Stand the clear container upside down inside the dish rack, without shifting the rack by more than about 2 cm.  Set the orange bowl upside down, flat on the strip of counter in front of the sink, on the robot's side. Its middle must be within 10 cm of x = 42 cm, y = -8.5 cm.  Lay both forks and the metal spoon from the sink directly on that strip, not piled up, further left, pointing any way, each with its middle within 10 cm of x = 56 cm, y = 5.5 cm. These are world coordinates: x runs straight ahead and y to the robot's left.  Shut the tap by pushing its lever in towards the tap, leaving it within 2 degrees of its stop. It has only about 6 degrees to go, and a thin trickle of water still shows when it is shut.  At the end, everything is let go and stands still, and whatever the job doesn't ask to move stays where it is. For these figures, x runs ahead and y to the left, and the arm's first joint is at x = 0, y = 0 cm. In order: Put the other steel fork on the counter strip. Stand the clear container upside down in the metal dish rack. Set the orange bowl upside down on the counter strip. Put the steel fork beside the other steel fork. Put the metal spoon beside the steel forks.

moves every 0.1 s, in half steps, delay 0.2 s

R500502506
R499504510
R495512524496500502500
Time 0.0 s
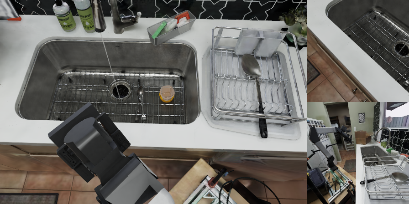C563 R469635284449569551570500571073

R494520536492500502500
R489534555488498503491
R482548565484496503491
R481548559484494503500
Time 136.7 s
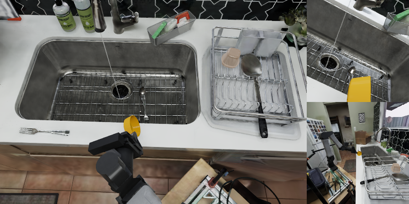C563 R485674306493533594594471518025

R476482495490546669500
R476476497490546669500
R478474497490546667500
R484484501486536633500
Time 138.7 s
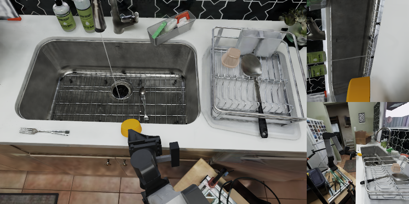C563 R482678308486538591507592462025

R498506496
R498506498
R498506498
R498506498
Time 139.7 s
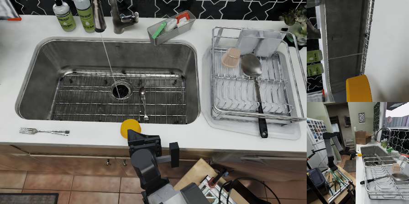C563 R482681306484542589507591458048

R504484506506504500500
R504486506
R502486504
R502486504
R504486506
R504488506
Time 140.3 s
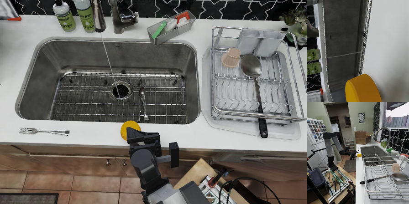C563 R481681306483542589507591459065

R502492504
R500496502
R500496502
R500496502
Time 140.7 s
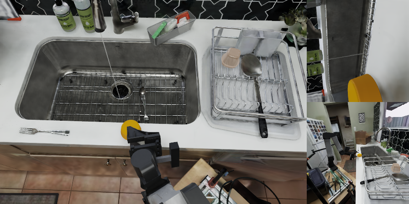C563 R482680307484541590507591460065

R500496502
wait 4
R498500494
R497500488
R502500472
R505506456498498500500
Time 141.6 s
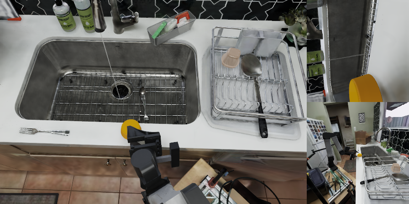C563 R482679307485540590506592461065

R505494450493494490496
R505480452491490480500
R500450470494484472490
R497434488496480464495
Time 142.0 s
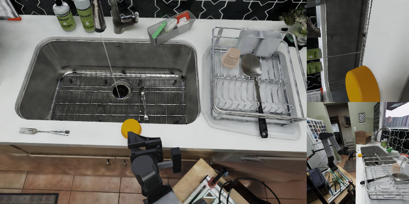C563 R483678301484543589510590458061

R490422507498476460490
R485410517502472460500
R488432533502468460495
R493458547498466458496
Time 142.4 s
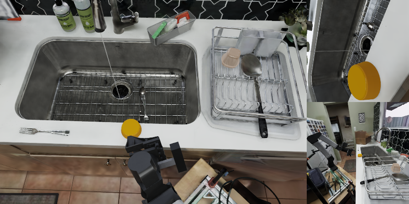C563 R485672297486552584528584453051

R500496562494464458495
R500526570490462459493
R499540556488466465500
R497540558488464467495
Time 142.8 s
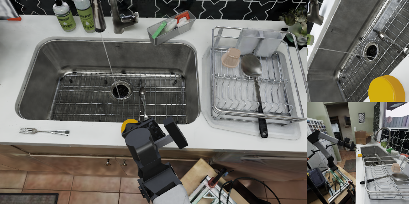C563 R486661306487554583551576459038

R498536566490464469495
R500534564490468473500
R502538562490468471496
R502542566488466469500
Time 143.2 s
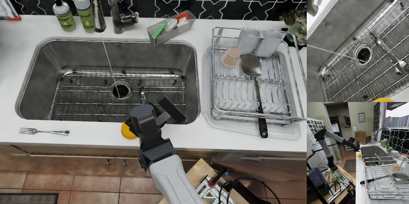C563 R487665316485559579566565463031

R502538564490468473500
R504544564490468471500
R504552566488466469500
R503554560490470473500
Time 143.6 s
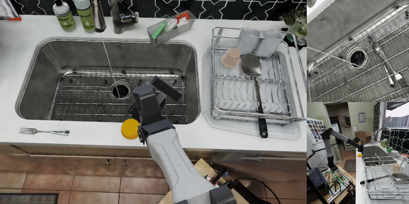C563 R489669329484565574580552471026

R507566554490470473495
R509578550488470473495
R507584548488472473495
R508596538488472473500
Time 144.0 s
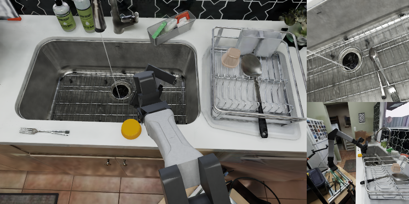C563 R490673338485569571589541479025

R508602532489474475500
R510606529489474475500
R507584524491480480500
R507584520491482482500
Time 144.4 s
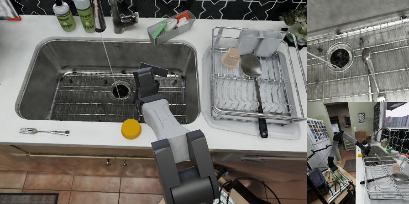C563 R492686346486574566596526490019

R505588520493482482500
R507604522493480482500
R506594508491484484500
R508594504491486484500
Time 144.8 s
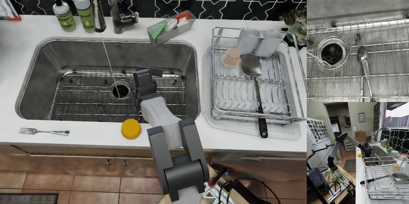C563 R492695349487576564598519497019

R507584510493486484500
R505580512493486486500
R504578508493488486500
R504560502493492490500
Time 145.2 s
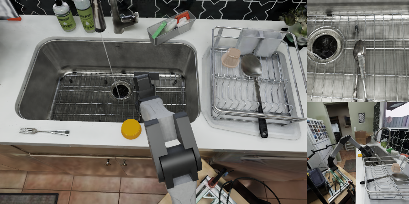C563 R493706350488578561599512504019

R504554502493492490500
R504550504495494490500
R504554504495494490500
R506558498494496492500
